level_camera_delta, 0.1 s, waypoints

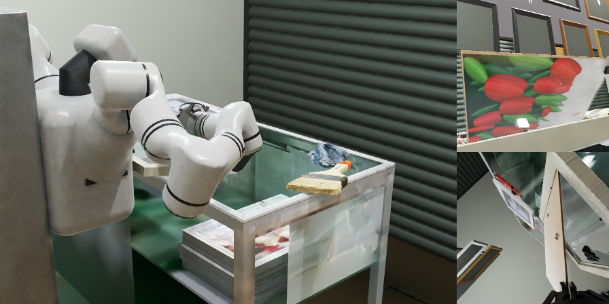R -120 343 1233, -44 17 88, -59 69 -43, 6. L -242 450 1351, 95 -21 22, 25 10 -96, 0. Camera 494, 0 32 95, 100 0 0

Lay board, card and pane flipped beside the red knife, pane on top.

R525477518485500519494 L480542491490501513501
